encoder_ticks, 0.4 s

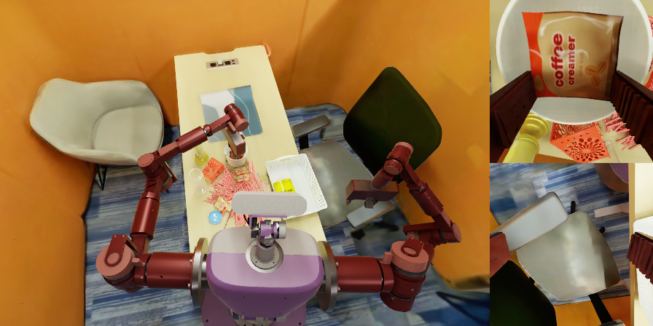R joints 158 -46 55 116 -107 125 -125, 308 -417 165, -2 -2 -100, 3 100 -3, 92. L joints -7 88 -13 -63 -75 96 2, 582 115 105, 0 0 -100, -87 -49 0, 55. Camera -91 45 1225, 47 1 -88, 2 -100 0
3844,1521,2679,3367,832,3470,627,92,1972,3047,1898,1334,1199,3143,2072,55

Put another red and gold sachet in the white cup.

3844,1521,2679,3367,832,3470,627,92,2012,3051,1922,1350,1220,3104,2080,48
